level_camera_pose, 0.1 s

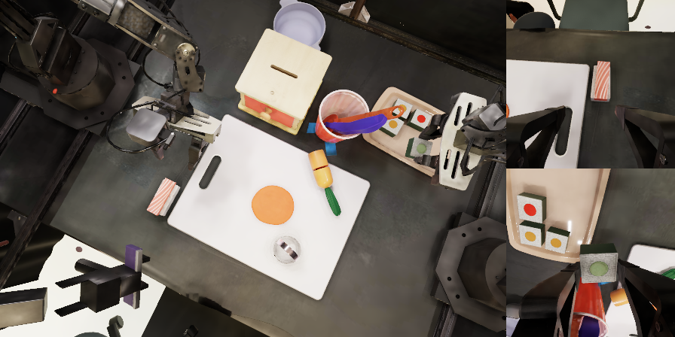R 317 583 153, -3 99 12, -28 11 -95, 36. L -146 606 137, -21 74 -65, -94 4 35, 57. Camera 707, 0 98 19, 100 0 0
R579646288497599512472511405036 L464652284479574435406504535057

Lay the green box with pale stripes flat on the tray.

R583652295499600506462505408000 L459660282472576441410500543058
